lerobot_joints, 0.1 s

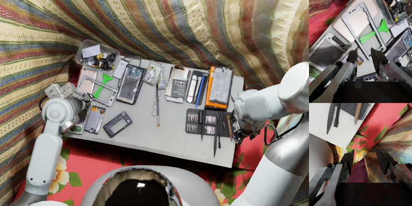R joints 58 69 -150 108 136 -28 5, 275 -346 105, -24 -17 -96, 43 -90 5, 44. L joints 64 -62 -26 -109 -106 40 -69, 428 256 78, 38 -14 -91, 51 -80 33, 25. Camera 116 -24 1369, 23 2 -97, 3 -100 -1
{"right_j1.pos": 57.6, "right_j2.pos": 68.5, "right_j3.pos": -149.8, "right_j4.pos": 108.1, "right_j5.pos": 136.1, "right_j6.pos": -27.6, "right_j7.pos": 5.4, "right_grip.pos": 48, "left_j1.pos": 63.8, "left_j2.pos": -62.4, "left_j3.pos": -25.7, "left_j4.pos": -108.9, "left_j5.pos": -105.7, "left_j6.pos": 40.0, "left_j7.pos": -69.1, "left_grip.pos": 27}

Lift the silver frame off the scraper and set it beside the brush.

{"right_j1.pos": 57.6, "right_j2.pos": 68.6, "right_j3.pos": -149.8, "right_j4.pos": 108.1, "right_j5.pos": 136.1, "right_j6.pos": -27.5, "right_j7.pos": 5.4, "right_grip.pos": 49, "left_j1.pos": 54.8, "left_j2.pos": -63.5, "left_j3.pos": -21.1, "left_j4.pos": -101.2, "left_j5.pos": -113.8, "left_j6.pos": 37.3, "left_j7.pos": -79.5, "left_grip.pos": 27}
